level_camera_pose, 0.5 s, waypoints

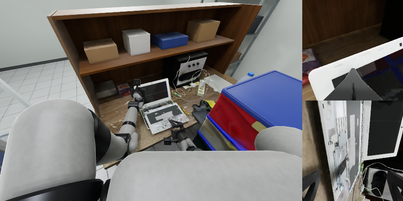R 141 633 373, -36 30 88, -11 -95 28, 89. L -86 530 653, 11 21 97, 99 1 -11, 0. Base. Camera 699, 0 72 70, 100 0 0
R535658343464530588489405528089 L478632413511521597599501489000 B500500500

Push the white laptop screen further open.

R535659343464531588489405529089 L478633415
